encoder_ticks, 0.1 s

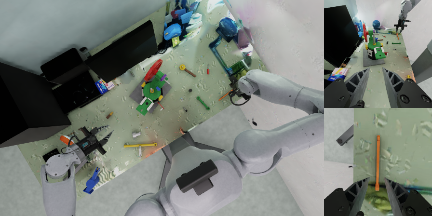R joints -47 10 -2 -115 -6 12 43, 176 -414 45, 0 -2 -100, 99 12 -1, 31. L joints 10 5 10 -108 -53 -3 -59, 314 232 247, 17 -80 -58, -98 -21 0, 27. Camera 247 5 1154, 4 -2 -100, -50 -87 0
1514,2158,2027,736,1977,2183,2536,31,2166,2107,2160,820,1440,2017,1377,27

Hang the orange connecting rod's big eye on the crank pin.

1520,2145,2013,747,1975,2184,2527,31,2166,2107,2160,820,1440,2017,1377,27
